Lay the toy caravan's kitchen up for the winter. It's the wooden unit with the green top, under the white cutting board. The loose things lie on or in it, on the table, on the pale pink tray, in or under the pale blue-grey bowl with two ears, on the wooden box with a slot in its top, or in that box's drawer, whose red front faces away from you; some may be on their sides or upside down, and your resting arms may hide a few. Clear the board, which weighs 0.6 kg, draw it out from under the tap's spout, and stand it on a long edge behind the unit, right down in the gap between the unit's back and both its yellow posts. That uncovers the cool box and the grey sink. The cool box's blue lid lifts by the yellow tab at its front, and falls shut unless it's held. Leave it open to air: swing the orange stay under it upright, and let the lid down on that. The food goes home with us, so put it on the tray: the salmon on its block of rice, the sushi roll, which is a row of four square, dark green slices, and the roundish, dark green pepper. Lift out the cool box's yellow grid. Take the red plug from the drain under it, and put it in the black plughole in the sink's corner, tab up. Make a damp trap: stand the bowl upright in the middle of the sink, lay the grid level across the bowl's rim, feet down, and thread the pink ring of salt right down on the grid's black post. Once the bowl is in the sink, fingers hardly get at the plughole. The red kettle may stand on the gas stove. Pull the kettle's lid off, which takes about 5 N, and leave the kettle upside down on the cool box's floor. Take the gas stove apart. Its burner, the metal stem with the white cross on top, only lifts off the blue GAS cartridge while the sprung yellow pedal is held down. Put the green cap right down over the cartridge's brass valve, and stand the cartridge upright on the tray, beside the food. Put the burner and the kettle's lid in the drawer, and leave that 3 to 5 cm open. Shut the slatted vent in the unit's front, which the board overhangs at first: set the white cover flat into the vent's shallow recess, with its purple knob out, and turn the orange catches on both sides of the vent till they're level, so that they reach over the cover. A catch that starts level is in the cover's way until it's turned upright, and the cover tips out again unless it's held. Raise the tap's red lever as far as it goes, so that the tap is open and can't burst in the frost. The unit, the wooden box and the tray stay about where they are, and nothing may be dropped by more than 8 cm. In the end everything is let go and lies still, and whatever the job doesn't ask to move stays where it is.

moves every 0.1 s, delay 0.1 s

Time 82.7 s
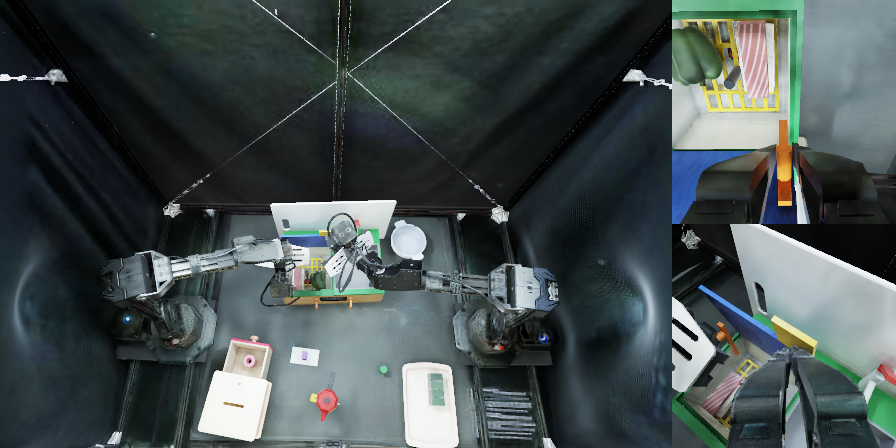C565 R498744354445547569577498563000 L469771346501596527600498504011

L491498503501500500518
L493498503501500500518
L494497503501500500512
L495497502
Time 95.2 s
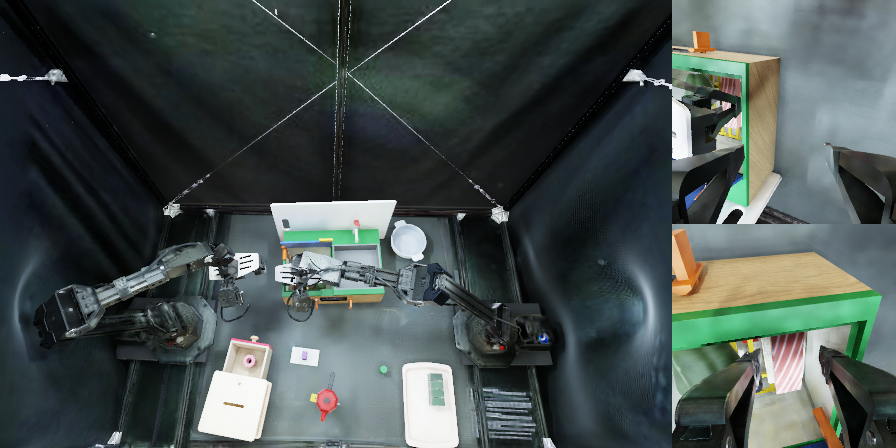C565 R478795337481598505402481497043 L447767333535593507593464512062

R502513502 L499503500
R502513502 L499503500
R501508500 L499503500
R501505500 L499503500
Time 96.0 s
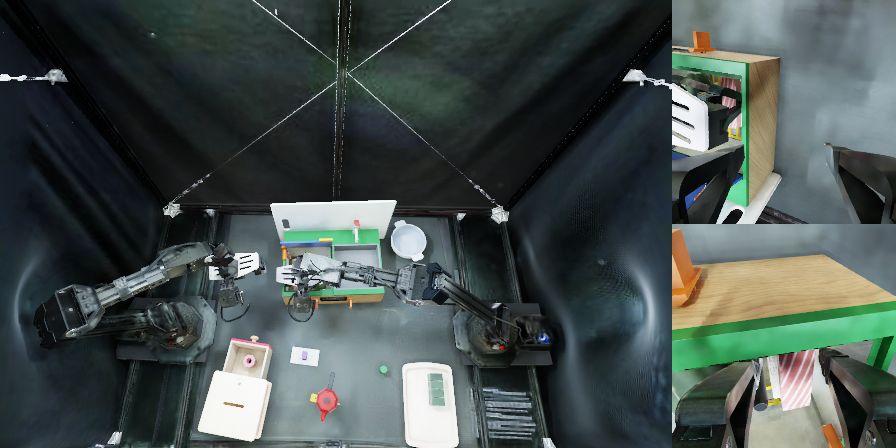C565 R478799337481598504402481498043 L447767333535593506593464512062

L499502500
R500502499
hold
hold
hold
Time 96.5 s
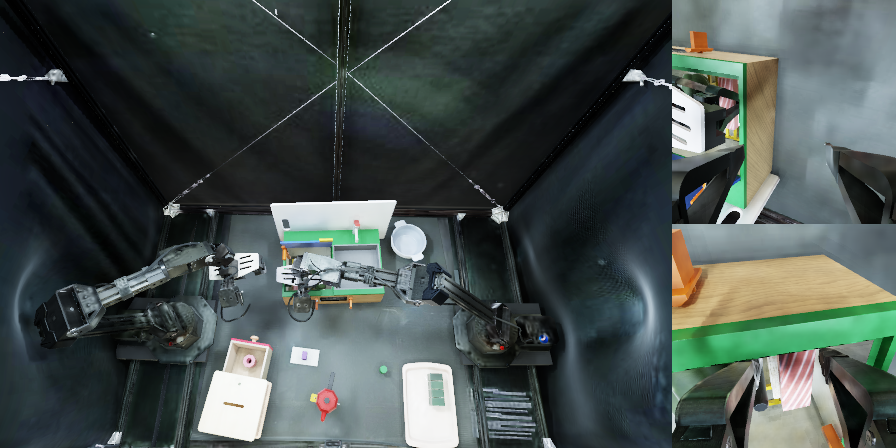C565 R478799337481598504402481498043 L447768333535594506593465513062

hold
hold
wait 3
R500501500500501500460
R500501500500501500460
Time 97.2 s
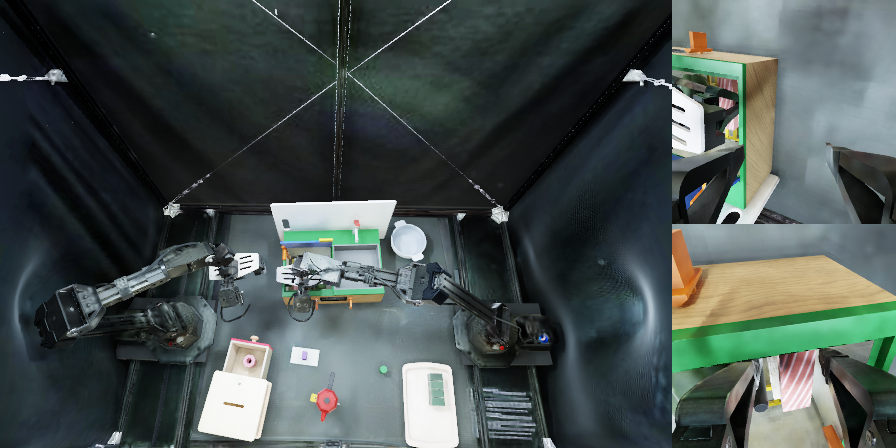C565 R478799337481598504402481498040 L447768333534594506593465512062

R501499501500500500464
R501499500500500500464
R501499500500500500464
hold
hold
R502499500
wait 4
R502499500
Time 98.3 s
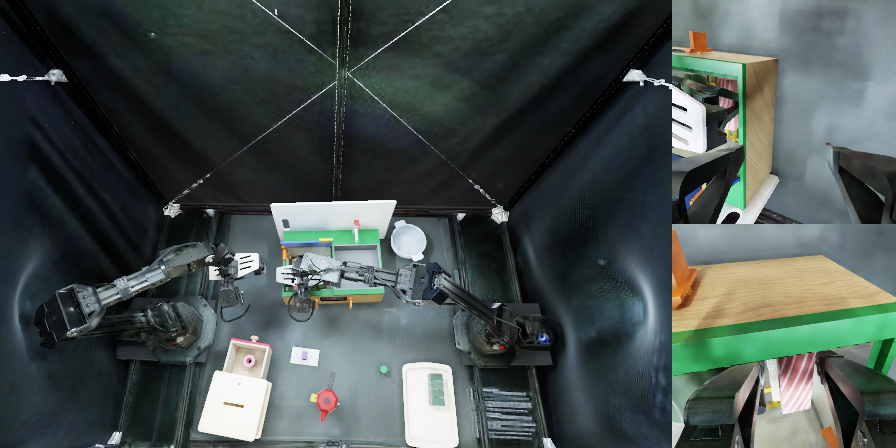C565 R478799338480598504402480498036 L447768333534594506593465513062

hold
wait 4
R500492500
R500485499
R499473501502500502490
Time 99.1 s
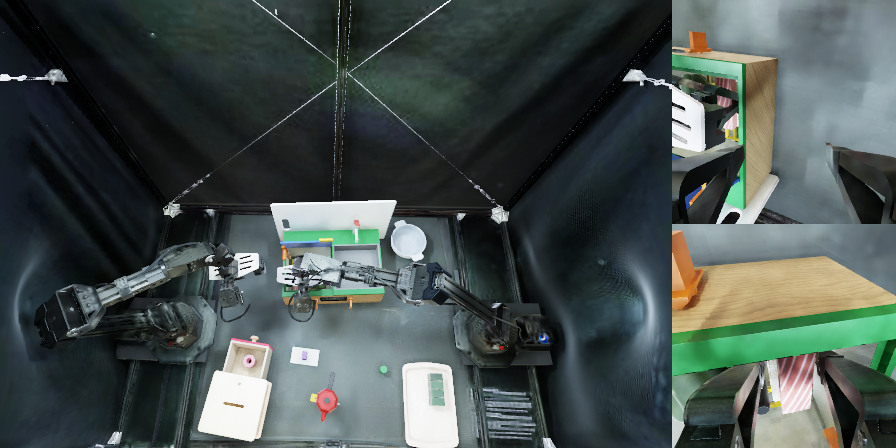C565 R479799337482598503402482498036 L447768333534594506593465513062

R495461503504500506490
R494449504507500510490
R496443503508500513490
R505447493507500512490
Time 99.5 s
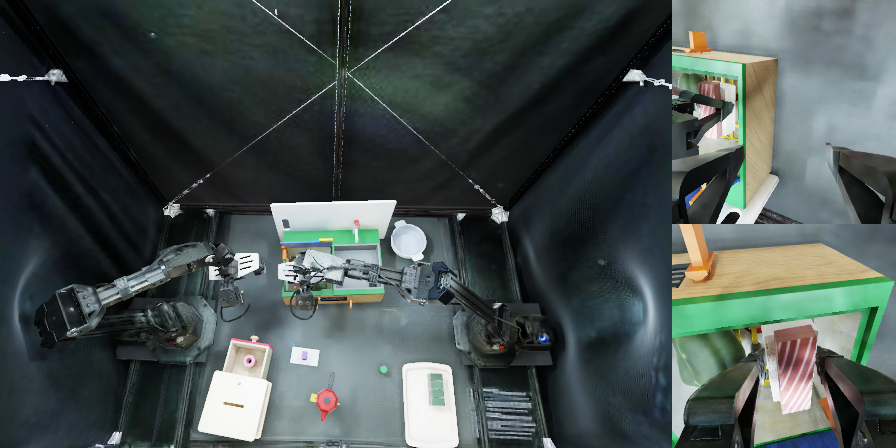C565 R480789339477597508403478497036 L447768333534594506593465513062

R512452485506499512490
R527468466503499508490 L508501501
R539484452501499504490 L516502502
R546494443500499501490 L533502503
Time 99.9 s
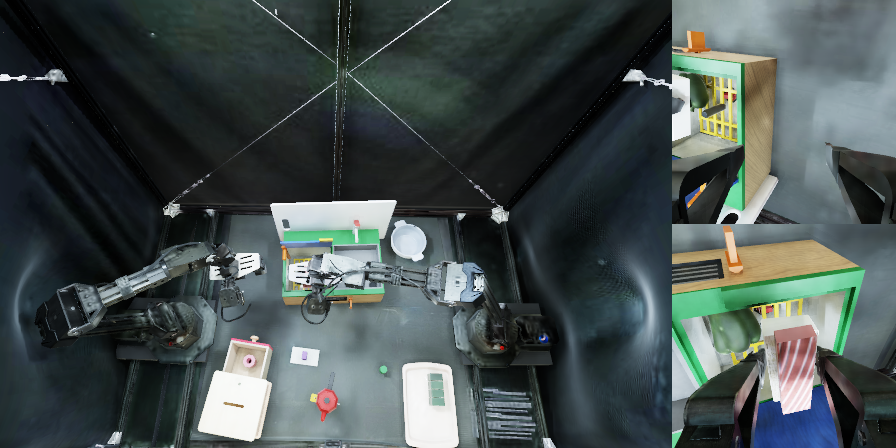C565 R488779333471595512404471496036 L448769333533594505593466513062

R549498440499500501490 L546501505
R550499440 L558502507
R550500442499500501490 L565502508
R550502441499499500490 L561502507
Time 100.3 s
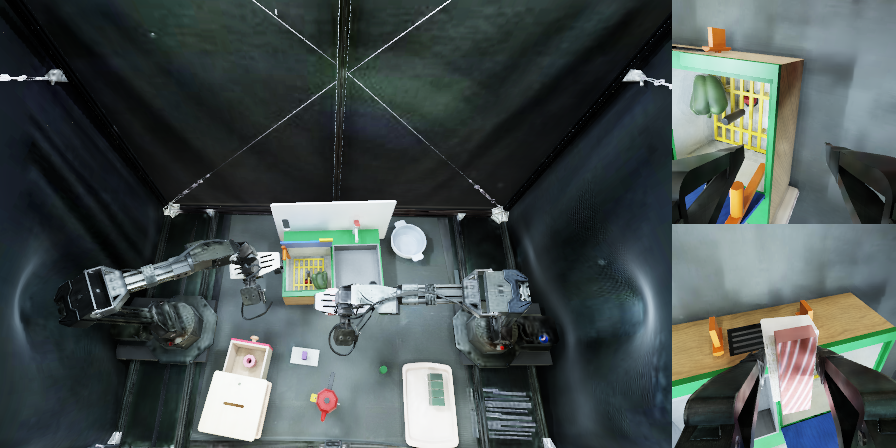C565 R507780312472595511404472498036 L462772335532595505594467514062

R550503442 L556500505502501497500
R550503442499499500490 L542497504501501497500
R550504442499499499490 L532495502501501497500
R551505442 L520493501
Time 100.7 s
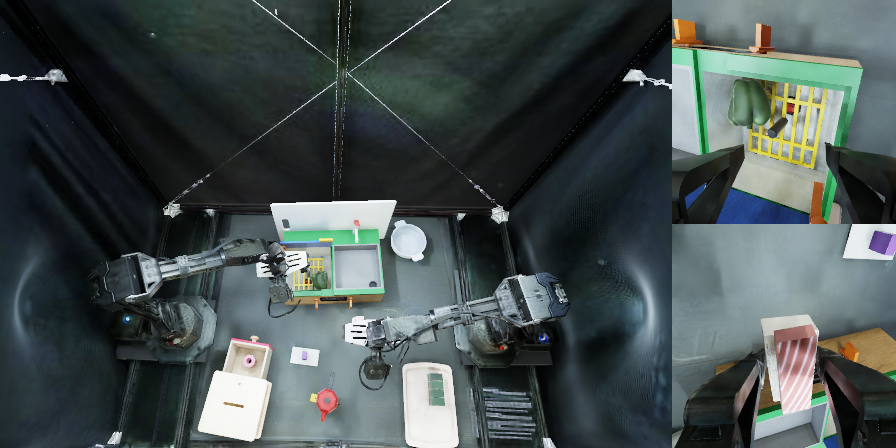C565 R526781292473596510404473499036 L478775337532595505594467513062

R551506441499498499490 L512492500
R551507441499498499490 L508491500501500497500
R552508442499499498490 L507490499501500497500
R552511443 L507490499501500497500
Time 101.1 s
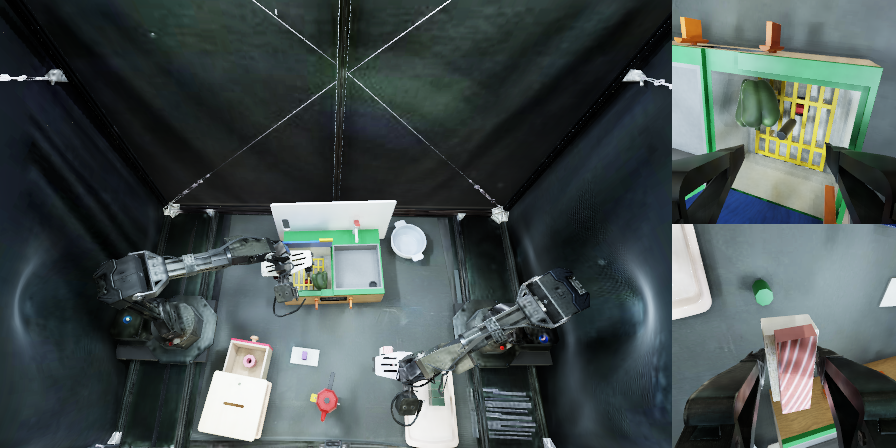C565 R546783272475597508403475501036 L480776338532595505594468513062

R552513443499499498490 L506491499
R551517442 L507491499501501497500
R551521443499498498490 L507490499501501497500
R550525445 L506491499
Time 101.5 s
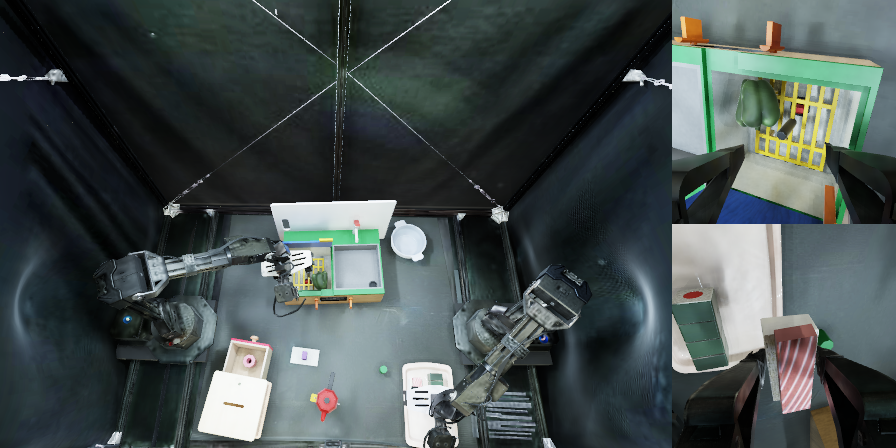C565 R565787252477597506403477503036 L480776338532595505594468513062

R549526446499498498490 L507491499502500497500
R537530458 L507491499
R524532468 L506491498
R510533481 L506490498
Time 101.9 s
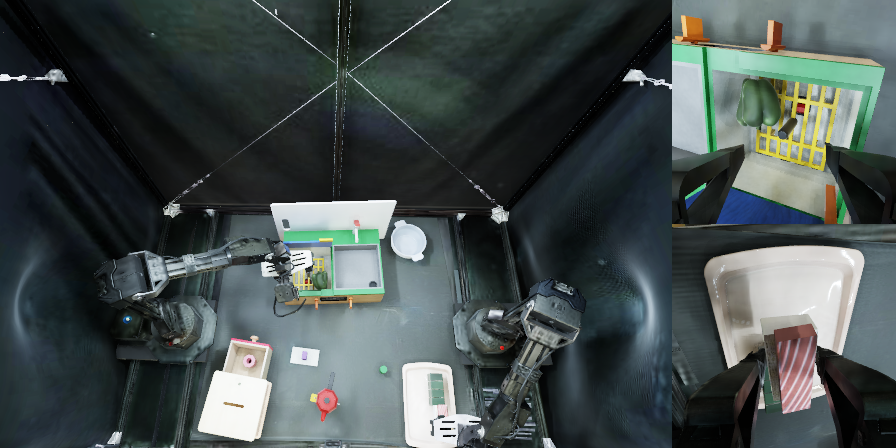C565 R582797236480598505402479502036 L481776338532594505594467513062

R504534491 L506491498
R501528496 L506491499
R500522496 L506491499
R500514496 L506491499
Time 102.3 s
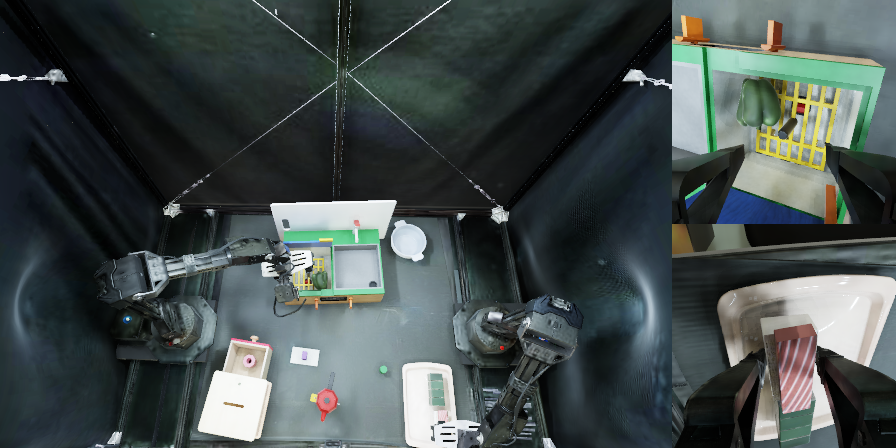C565 R583805234479598504402479502036 L481776338532595505594467513062

R501508497 L506491499
R501505497 L506491499
R501505497 L505492499
R501504497500499500514 L503493499
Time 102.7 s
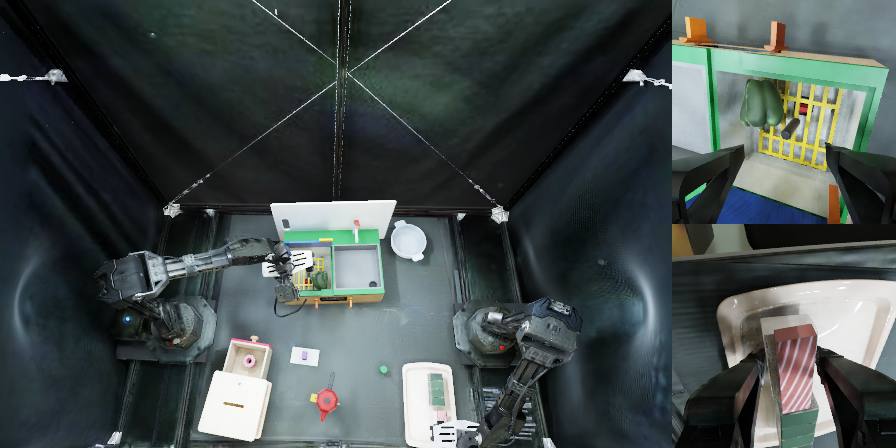C565 R583807234479598504402479502036 L481775338533594506593467513062

R501504497500499500512 L502494500
R501504497500500500510 L501496500
R500504497 L500497500
R500504497 L500497500
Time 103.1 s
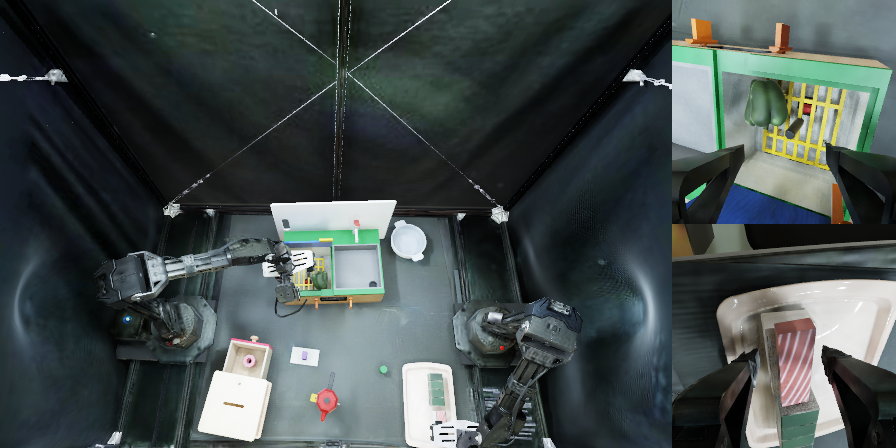C565 R583807234479598504402479502047 L482774338534594506593466513062

R500504497 L500498500
R500504497 L500498500
R500504497 L500498500
R500504497 L500498500
R500503497 L500498500
R500501497 L500498500
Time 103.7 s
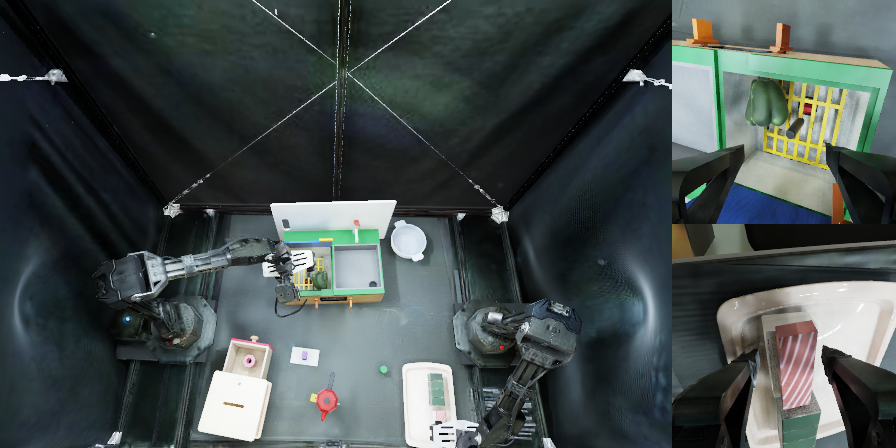C565 R583808234480598505402479502047 L482774338534594506593465513062

R500500498 L500498500
R500500497
R500500497
R500499497
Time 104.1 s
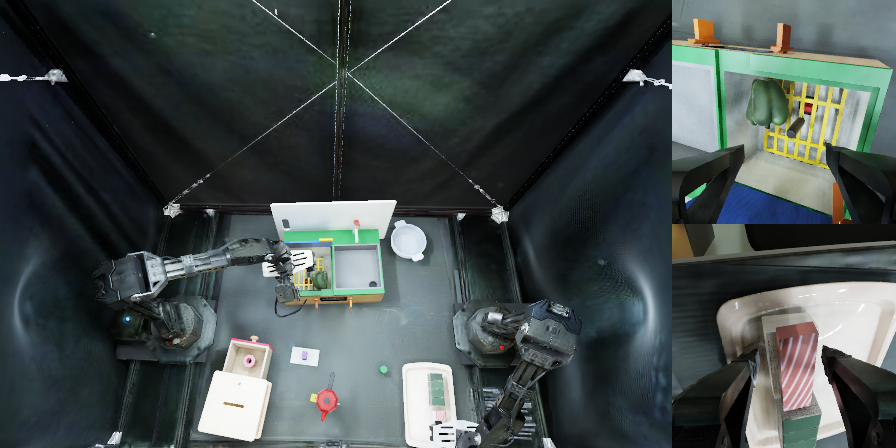C565 R583808234480598505402479502047 L482774338534594506593465513062

R500499497
R500500498
R500499497
R500499497
R500499497 L507506499500502500496
R500500498 L515510499500503500500
R500499497 L519518499499503500494
R500500498 L519524499499503500500
R500500498 L516526500
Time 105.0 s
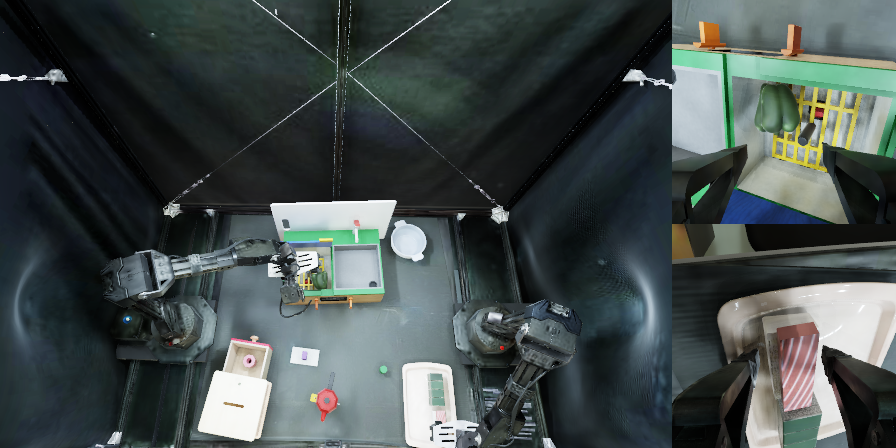C565 R583808234480598505402479502047 L486777337535593505593464511057

R500499497 L513526500
R500500498 L510523499
R499499498 L508521499
L506519499
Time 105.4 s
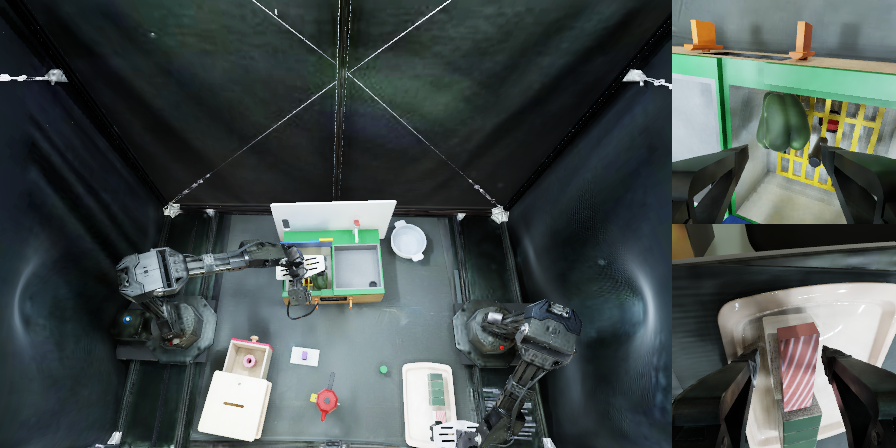C565 R583808234480598505402479502047 L491784338536593505593464510056

L505518500
L504516499
L502515499
L501515499
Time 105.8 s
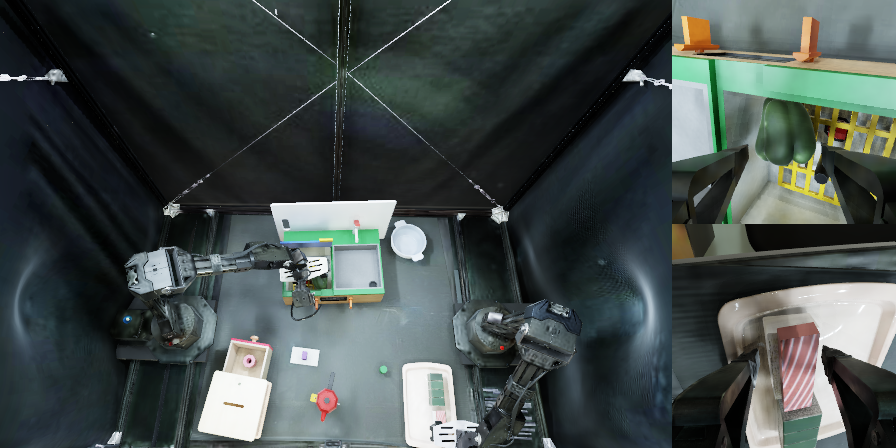C565 R583808234480598505402479502047 L493788338536593505592463510056

L500515498
L498512498
L497509498
L496509497
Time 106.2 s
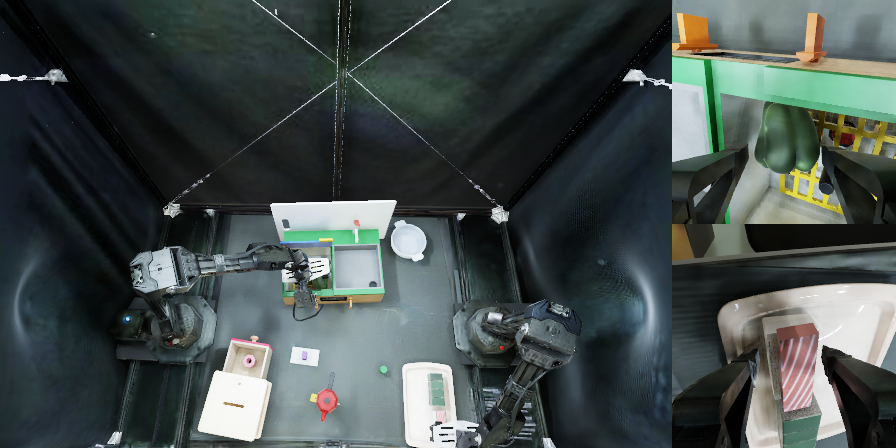C565 R583808234479598504402479502047 L494790338537593505592463510056

L496509498
L496508497
L495508498
L496507498
L496507497
L496507498
L496507498
L496507498
L496507498
L496507498
L496507498
L496505498
L498503499
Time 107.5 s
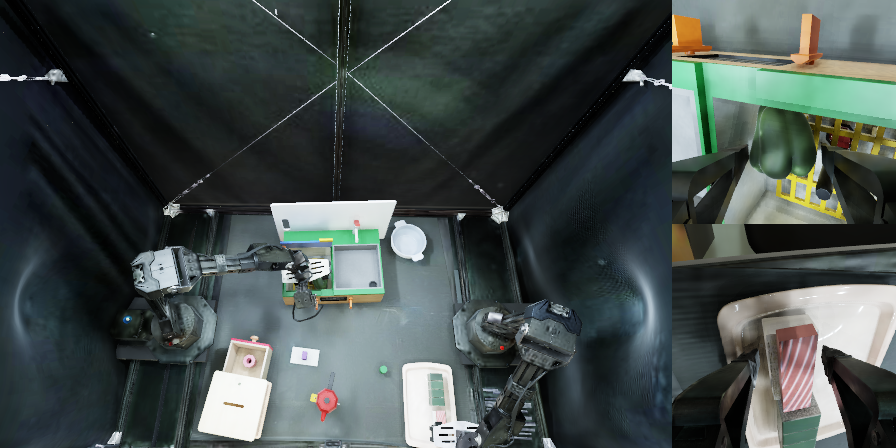C565 R583808234479598504402479502047 L494792338536593505593464510055

L498502499
L499502499
L499502499
L499502499
L499502499
L499502499
L499502499
L500500501
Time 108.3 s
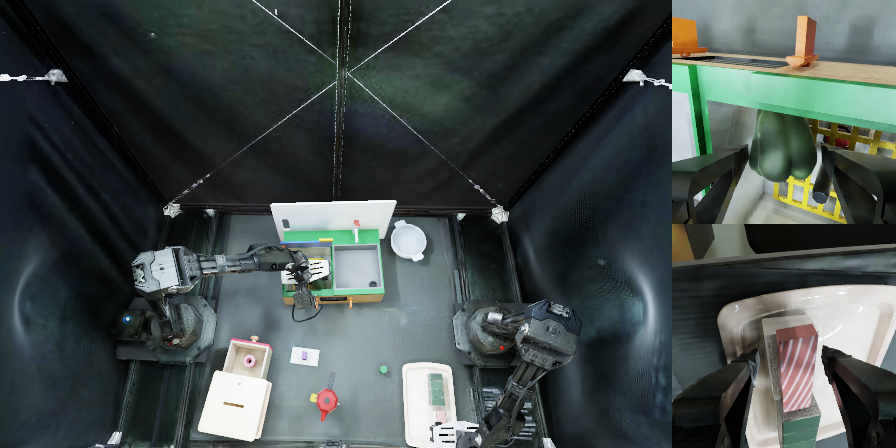C565 R583808234479598504402479502047 L493792338536593504593464510055

hold
hold
L499499501500500500460
L499499501500500500460
L500500500500500500460
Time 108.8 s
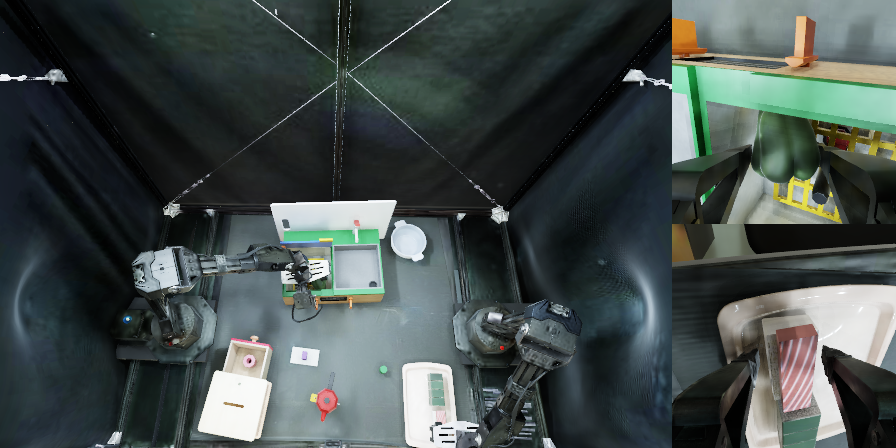C565 R583808234479598504402479502047 L493793337536593504593464509050

L499500500500500500460
L499500500500500500460
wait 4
R502493499 L499492500
R504486499 L498484500
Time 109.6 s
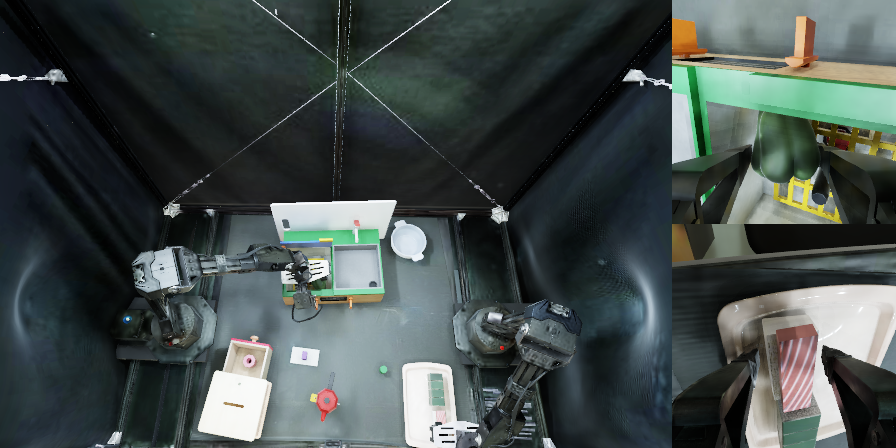C565 R583808234479598505402479502047 L493793337536593504593464509050

R505474498 L498470501
R506467498 L500459503
R505470498 L502451503
R504476498 L502449502501499497490
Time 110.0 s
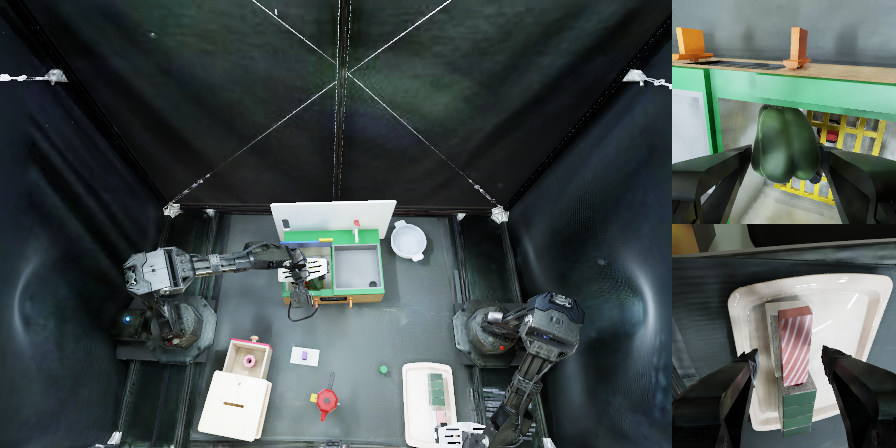C565 R584800234479598505402479502047 L491785336533594503594466508050

R502486498 L515455486501503498490
R500492499 L528461469501507498490
R500496499 L540472450501512498490
R499497499 L546482442501514498490
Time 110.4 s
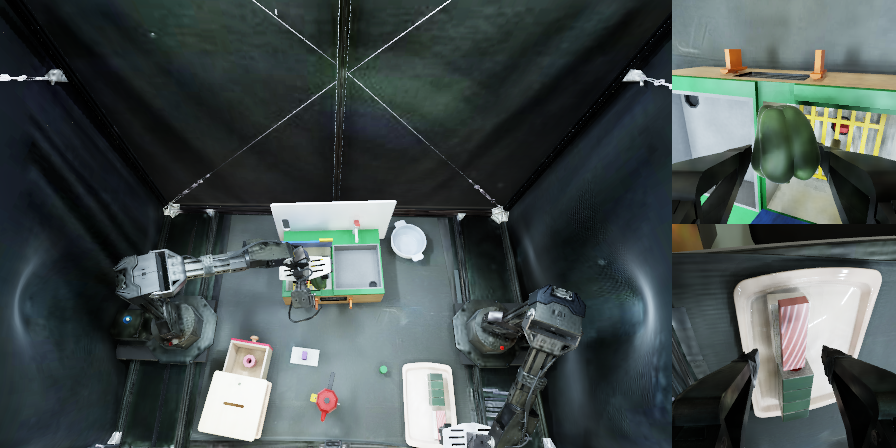C565 R585796233479598505402479502047 L497772328534594501594466501050

R499498499 L546504444500515498490
R499497499 L544521448500515498490
R499497499 L540536454500514498490
R499497499 L538545458500514498490
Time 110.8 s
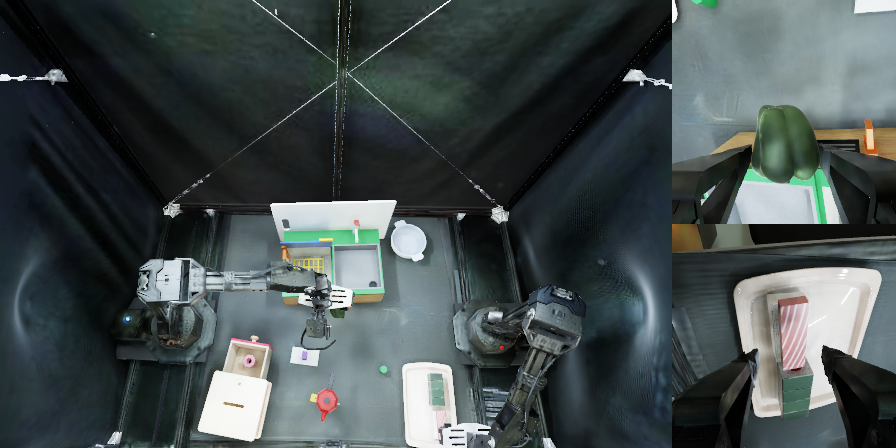C565 R585796233479598505402479502047 L509777310533594495593466486050

R499498499 L535545461500513497490
R499497499 L533543464500512497490
R499498499 L524535476500507498490
R500498499 L517528486500504498490
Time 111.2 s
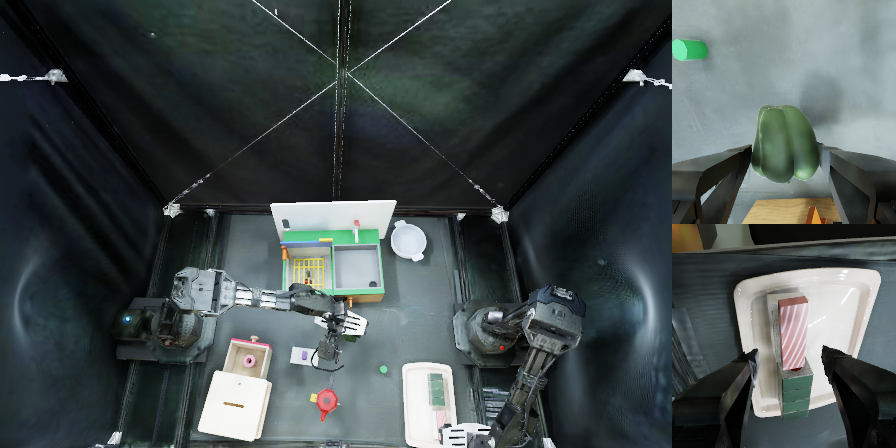C565 R585796233479598505402479502047 L519796297532594490590466471050

R500498499 L511517494500502497490
R500498499 L509510500500500497490
L506503500
L503500500
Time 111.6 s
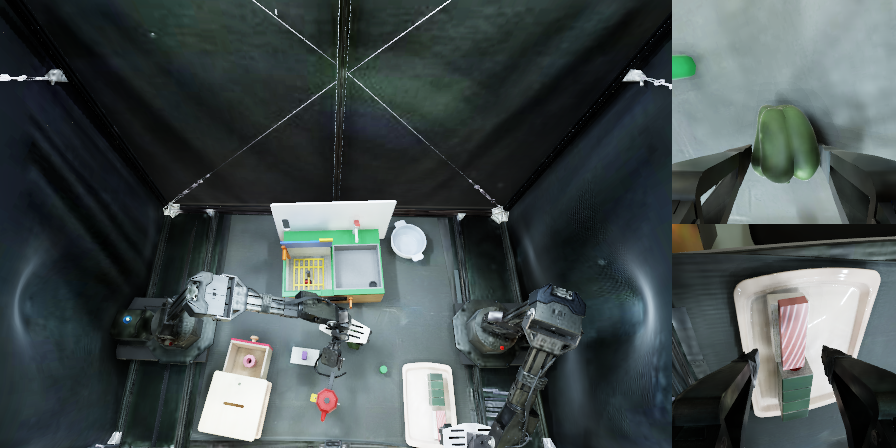C565 R585796233479598505402479502047 L521803295534594489588465469050

L502500500
L502499500
L502500500500500500515
L502500500500500500515
